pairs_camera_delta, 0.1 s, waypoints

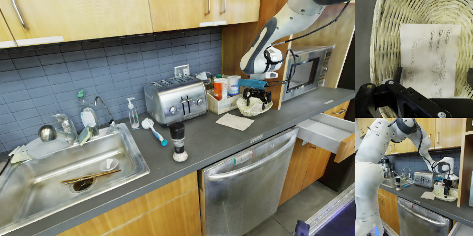R 446 -59 980, 11 90 43, -64 -27 72, 87. Camera 450, -10 -89 -44

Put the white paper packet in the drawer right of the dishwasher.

position x=+1 y=+0 z=-1 rotation rx=-0.2 ry=+0.0 rz=+0.0
